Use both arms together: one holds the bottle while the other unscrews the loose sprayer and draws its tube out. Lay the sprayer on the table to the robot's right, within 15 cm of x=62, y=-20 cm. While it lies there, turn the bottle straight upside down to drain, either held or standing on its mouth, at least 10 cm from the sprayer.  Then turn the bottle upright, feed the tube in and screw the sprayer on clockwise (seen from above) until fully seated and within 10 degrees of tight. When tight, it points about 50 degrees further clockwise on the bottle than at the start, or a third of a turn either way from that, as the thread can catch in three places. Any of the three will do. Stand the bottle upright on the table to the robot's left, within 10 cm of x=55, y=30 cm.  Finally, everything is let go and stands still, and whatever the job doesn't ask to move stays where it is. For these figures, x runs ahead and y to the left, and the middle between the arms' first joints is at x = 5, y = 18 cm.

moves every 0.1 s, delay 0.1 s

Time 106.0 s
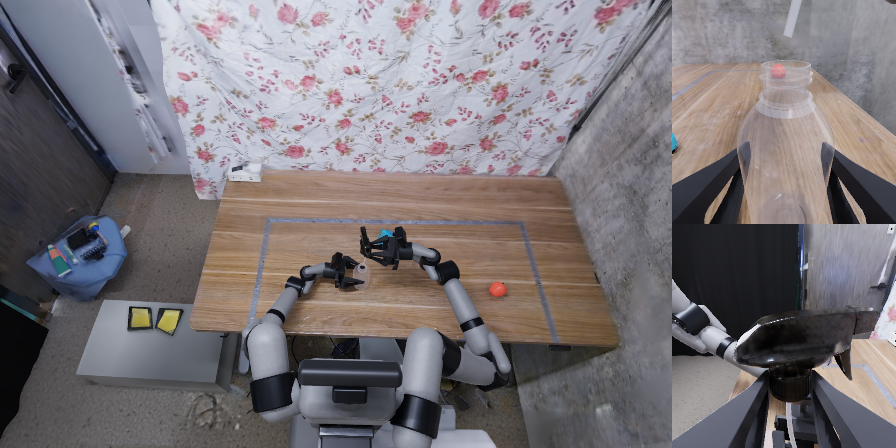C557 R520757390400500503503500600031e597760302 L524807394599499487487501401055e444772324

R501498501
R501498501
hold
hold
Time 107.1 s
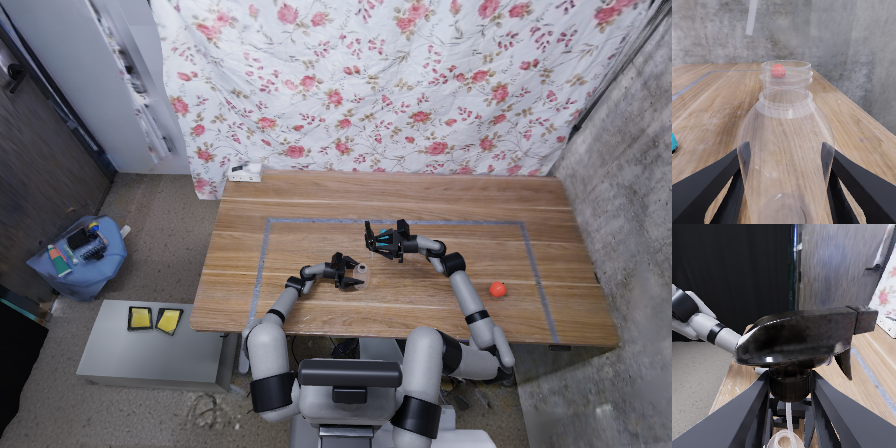C557 R530759401403521508508500600031e599752307 L524807394599499487487501401055e444772324

R549524530500503468490
R551538516498503467490
R552544506498504469490
R552547499498504470490
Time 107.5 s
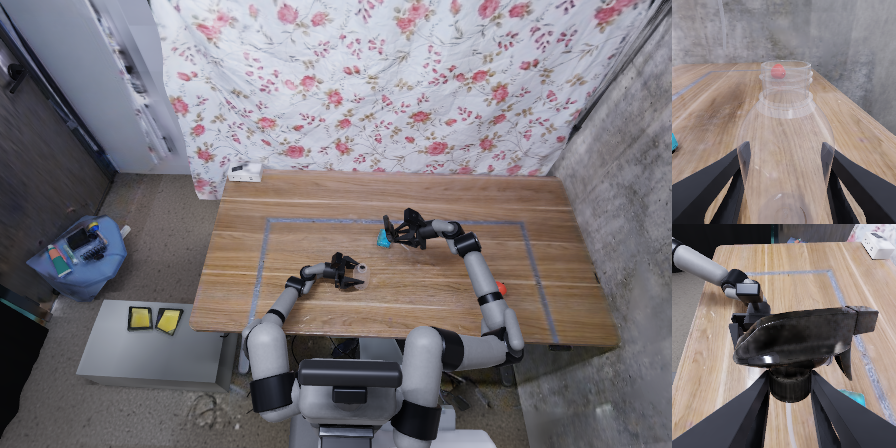C557 R552774409425565513513495599031e602740312 L524807394599499487487501401055e444772324

R552550498497505470490
R553549499498505470490e503497496
R553546500499505470490e500501498
R551547498498505471490 L500491500
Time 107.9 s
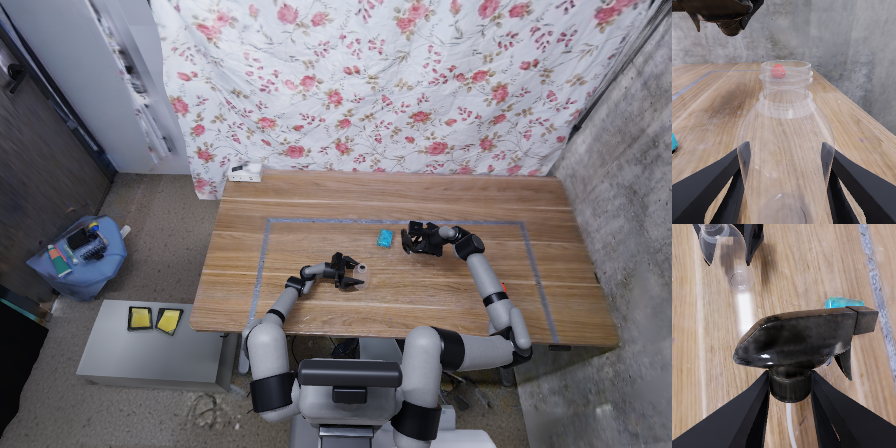C557 R573791409461591516517491598031e603737311 L523807394599500487487500401055e442771324

R550552495497504471490 L500483500
R542551498498504474490 L492467502501494500490
R531548501500504477490 L486452505502488500490
R511545501500502484490 L473462507502480501490
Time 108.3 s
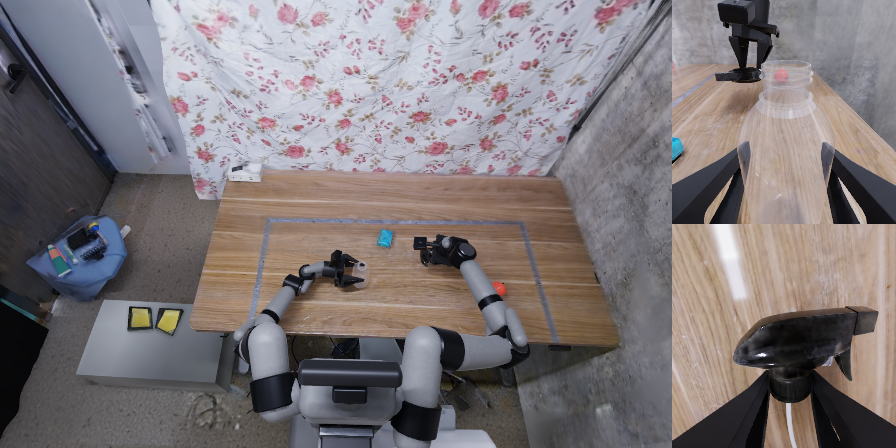C557 R589811407496599514519487597031e601740313 L520794395600500499499501400055e432769318

R501542499499501490490 L465480507500473501490
R498529499499501495490e489521504 L463492503498471500490
R498520498e493516501 L464491502499472500490e471497463
R498514496 L464485505500472500490e477496467
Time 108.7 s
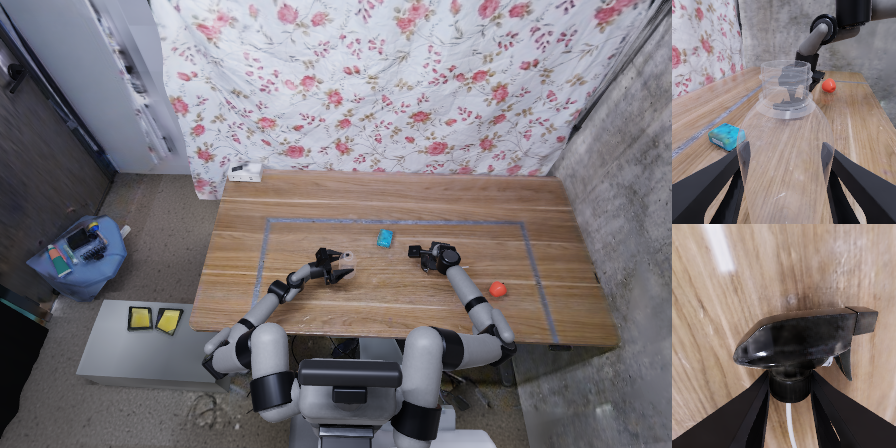C557 R589820408503599515519485597031e598745315 L506788398592501538538500408055e418765307

R500508496 L464482507501471500490
R501505497 L468487504500474500490
R500505497 L471487504500476499490
R501505497499500500519 L479488504501483499490
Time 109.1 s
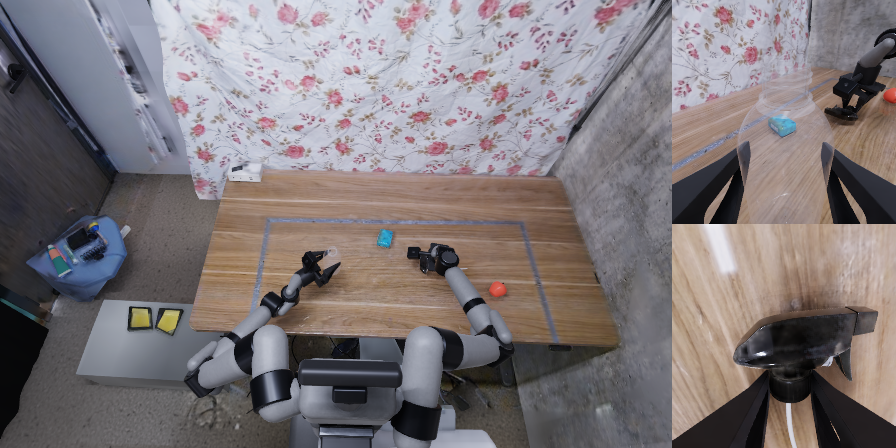C557 R589821408503599515519485597031e597746315 L493784401573501568568500427055e412763299

R500504497499500500519 L487490502501489499490
R500504498499500500517 L493493502501495499490
R500503499 L498494501
R500502499 L500494502
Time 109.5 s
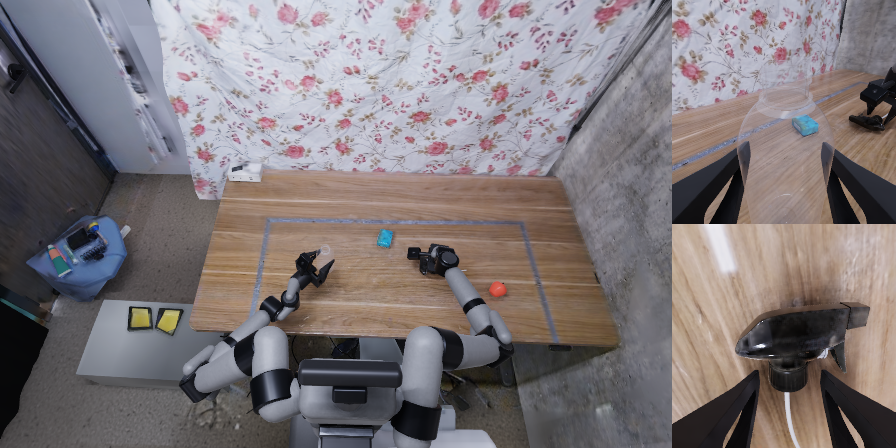C557 R589821408503599514520486597048e597746315 L491783401568501573573500432055e410763297

L500494502
L500494502
L500494501
L500495501
L501496501
L501496501
L500497500
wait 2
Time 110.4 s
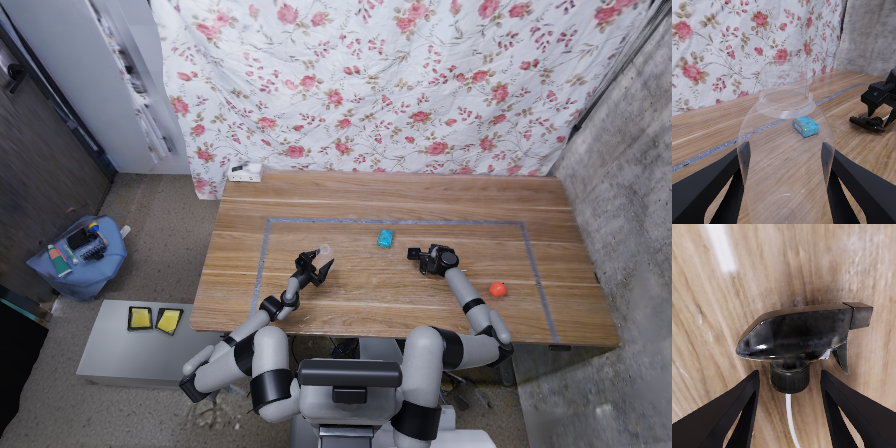C557 R589822408503599514520486597048e597746315 L491782401568500573573500432055e410763297

hold
hold
R500492499 L500500500508500510490
R499483497 L500500500517500519490
R500472497 L500500501527499530490
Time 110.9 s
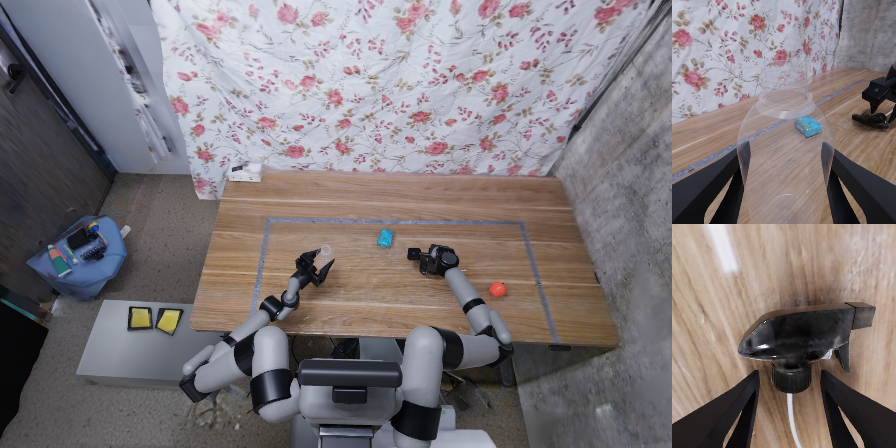C557 R589819406503599513519487597048e599744314 L491781401569500573570526434055e410762297

R501467496 L499501501534499537490
R502470498 L499504501537499542490
R502476500 L499503501538500543490e506511495
R502487500 L499501502538500543490e508515492
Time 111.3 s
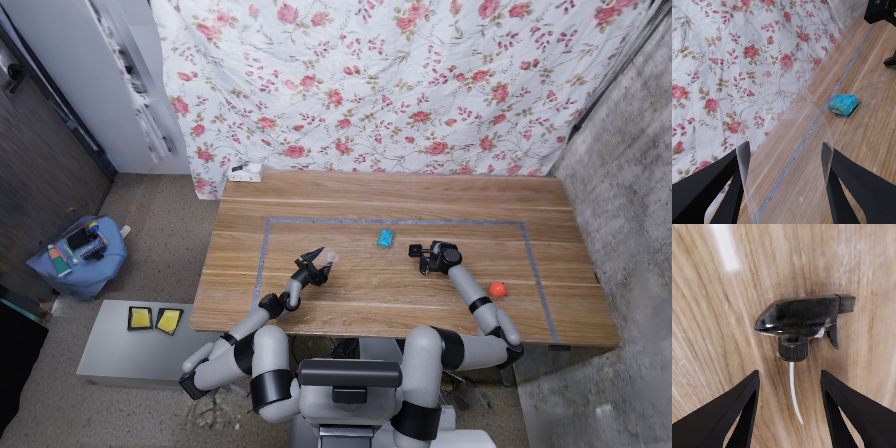C557 R589811405503599513519487597048e601741312 L491781401570499572541583461055e411763298

R501493500 L499504501537498542490
R501495501 L504504497537500541490
R500496501 L501500499539500542490
R500496501 L500499501539500543490e506509495
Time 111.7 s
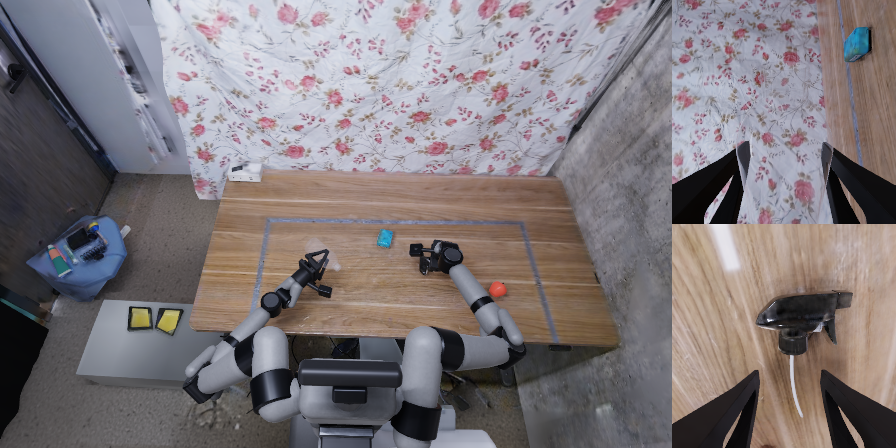C557 R589810405503599513519487597048e602740312 L491783401569502572475594522055e412766296

R500496501 L499497501540500542490e506509495
R500496502 L500499500539500541490
R501497502 L503502497538500541490
L501502498533500536490
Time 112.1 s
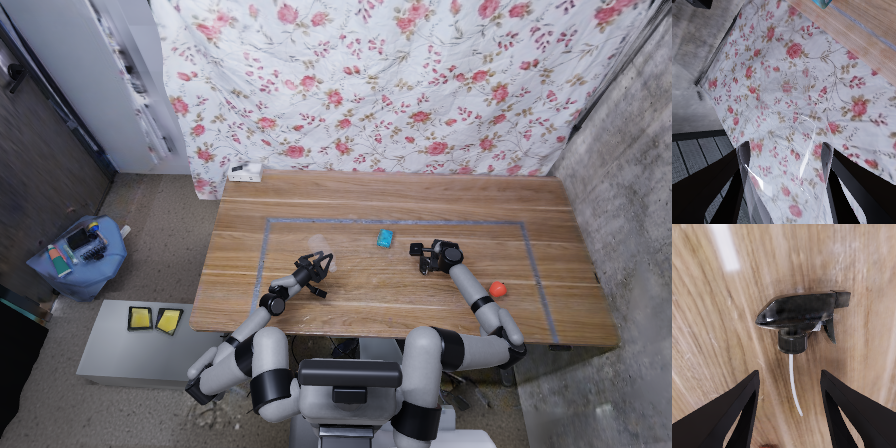C557 R589809405503599513519486597048e602739312 L491782401569500573433540563055e412762299

L500500500528500531490
L499502501520499523490e479399565
L489497504519499523490e495387572
L480487511517498518490e502417549
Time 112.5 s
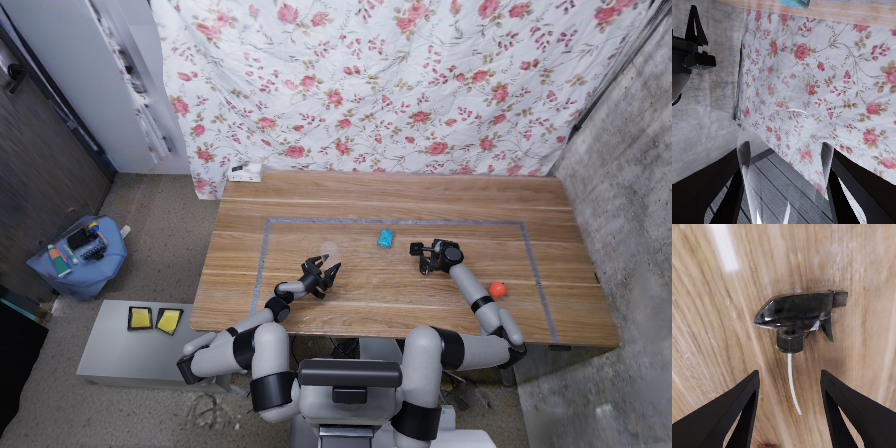C557 R589809405503599513520486597048e602739312 L494786399569502573428512568055e410747310

L483484509513499513490e504447528
L491486509507500506490
L499492505
hold
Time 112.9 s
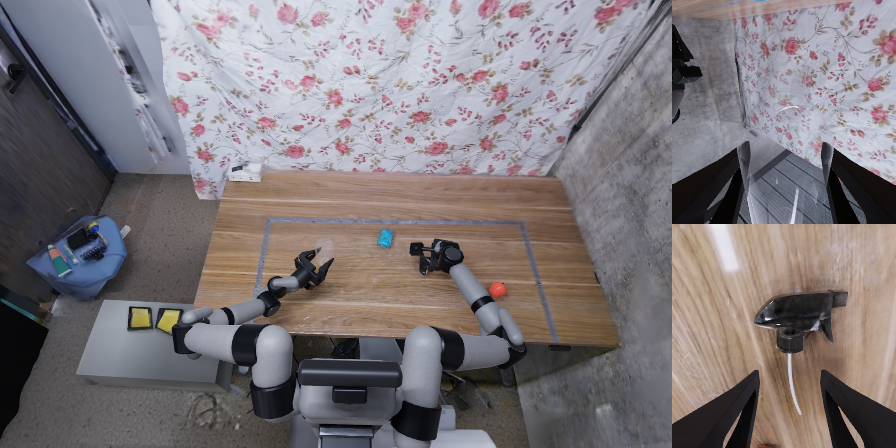C557 R589809405503599513520486597048e602739312 L490782402568501573427500568055e410733317

L501501498
L501501498
hold
hold
hold
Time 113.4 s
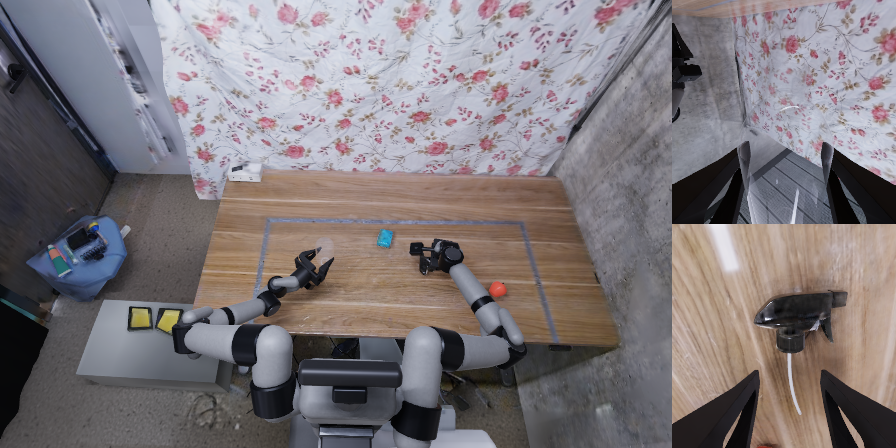C557 R589809405503599513520486597048e602739312 L491782402568501573427500568055e410734317

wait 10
L500500500492500490490
L500500500483500481490
L500502500472500470490
L502499500467500462490
L500499499463500458490
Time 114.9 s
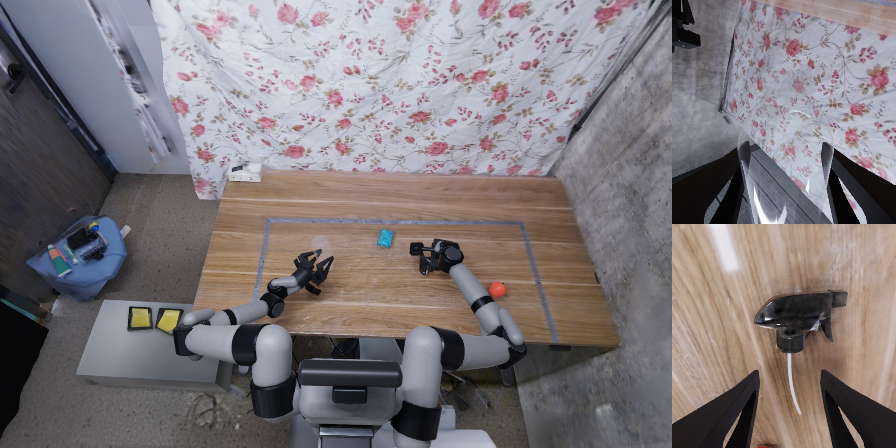C557 R589809405503599513520486597048e602739312 L491782402568500573441559555055e409739315

L500502497461501457490
R500507501 L499500498461501457490e493537472
R499515502 L498505495460500456490
R499524503 L500513490458501456490
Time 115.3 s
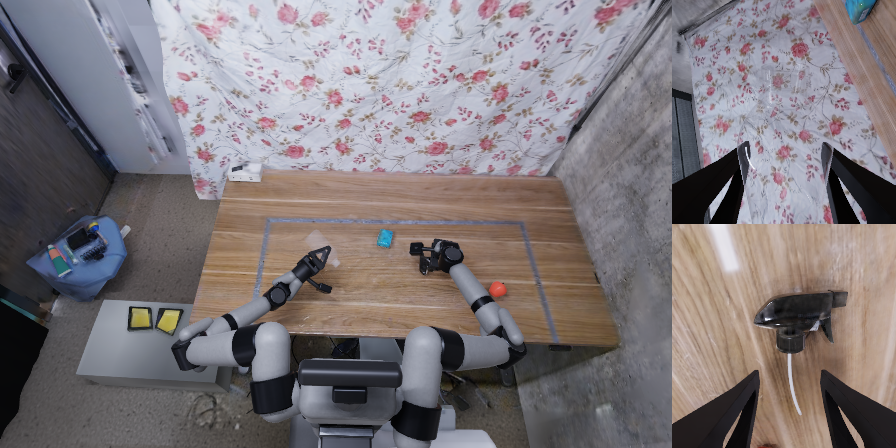C557 R589810406503599513521486597048e601740313 L491780403568500573485598515055e408747310

R498528505500499500500 L501507494460501456490
R497530503 L499496501462500457490e502524482
R497526502 L499497501462500457490e504528479
R497520502 L503509494459505457490
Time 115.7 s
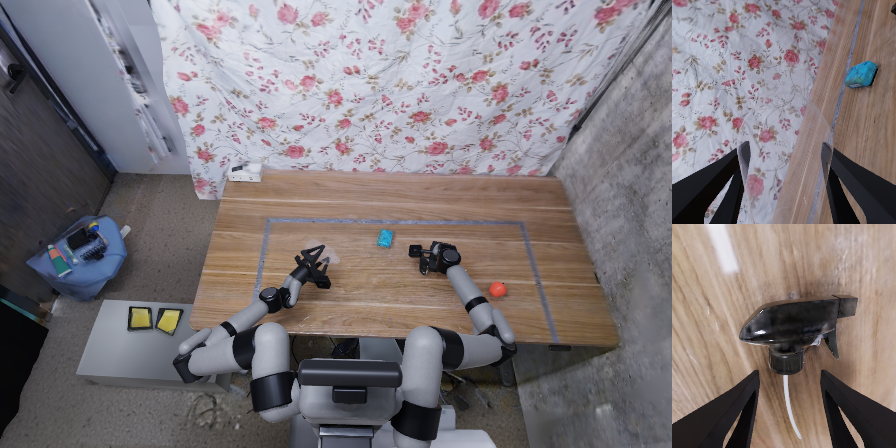C557 R589820408503599513521486597048e598745315 L490782402569500573549573453055e409754305

R498517501 L505517492458511457490
R498511500 L499518499463517467490e506510499
R498506499 L498522501468522474490e509512504
R499503500 L498524500476524483490
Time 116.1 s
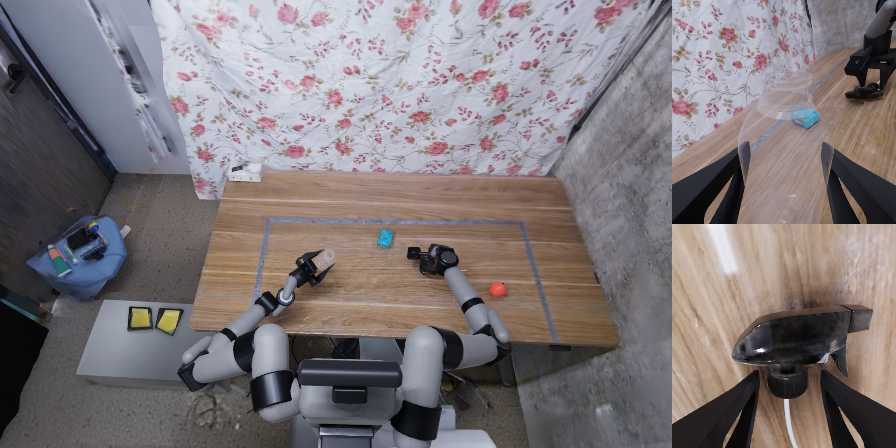C557 R589822408502599513521487597048e596747315 L491789401583501555554518418055e411760304

R500503500 L500525499483525489490
R500503500 L500519502493525495490
R499503499 L500517504499525497490
R499503499 L500517504502521498490
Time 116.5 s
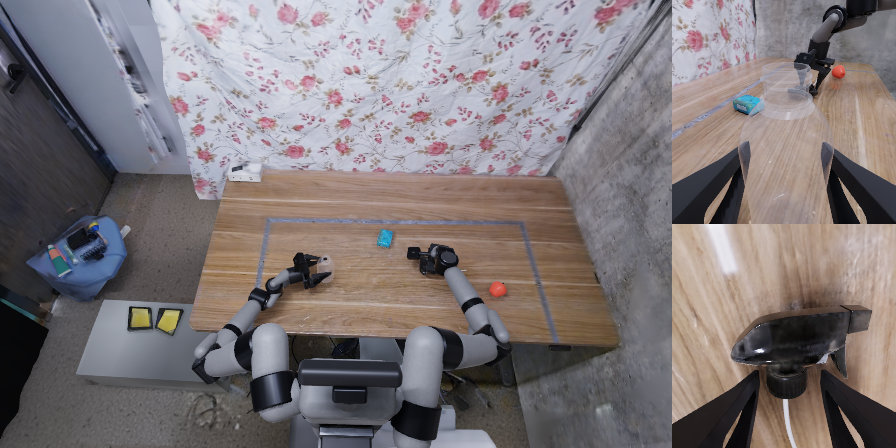C557 R589823408503599513520486597048e596747315 L491801399598502520521498402055e419764310

R499502499 L501516504502517498490
L503511503502510499490
L502507505502503499490
L499504503
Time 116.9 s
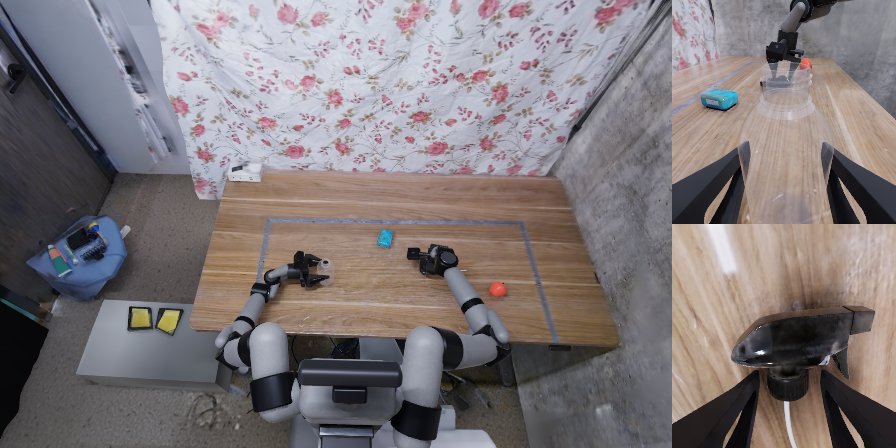C557 R589823408503599513520486597048e596747315 L492807400600499505505500400055e429768318

L497502502
L497502500
L496502500
L496502500
L496502500
L497502500
L498501500
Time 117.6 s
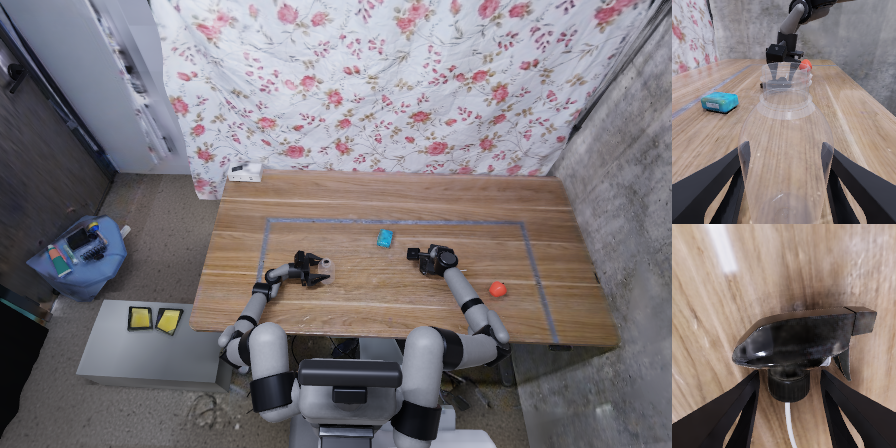C557 R589823408503599513520486597048e596747315 L492807400600499505505501400055e430769318

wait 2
R501502500
R500503501
R500502500499500500460
R500501500499500500460
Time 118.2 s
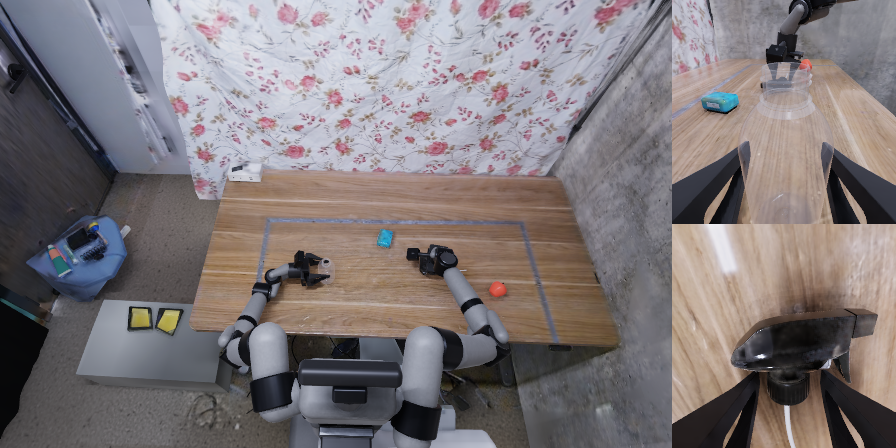C557 R589824408503599513519486597034e596748315 L492807400600499505505501400055e430769319

R501500500500500500466
R501500500500500500470
R501500500500500500470
R501500500500500500470
